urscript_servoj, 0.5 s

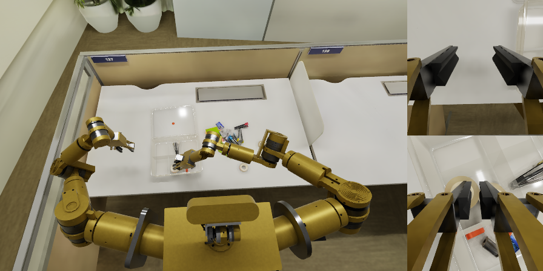R joints -31 107 30 -48 40 65 -1, 373 185 56, 20 47 -86, 94 -34 4, 11. L joints 25 46 -44 -108 -70 117 -65, 432 443 152, 13 -1 -99, -1 -100 1, 51. Camera -86 43 1266, 46 -2 -89, -5 -100 -1
servoj([-0.5440, 1.8685, 0.5193, -0.8327, 0.6916, 1.1320, -0.0121]) # right
rq_move(224) # right
servoj([0.4447, 0.8044, -0.7615, -1.8873, -1.2288, 2.0372, -1.1341]) # left
rq_move(113) # left

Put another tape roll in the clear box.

servoj([-0.5556, 1.8745, 0.5178, -0.8151, 0.6865, 1.1144, -0.0270]) # right
rq_move(182) # right
rq_move(111) # left
